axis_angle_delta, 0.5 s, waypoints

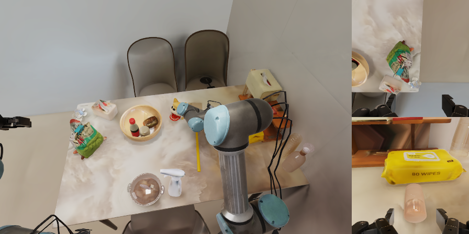R 548 -417 44, -4 -81 -59, -100 6 -1, 69. L 378 477 452, 52 -1 -85, 0 100 -1, 73. Camera -121 -24 1020, 62 -10 -78, -16 -99 0

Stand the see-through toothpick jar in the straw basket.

right position: -0.2 -2.6 -2.0; rotation: 0.17 0.55 -0.82 0.5; gripper: 6.8
left position: 0.0 0.0 0.0; rotation: -0.11 0.21 -0.97 0.1; gripper: 7.3
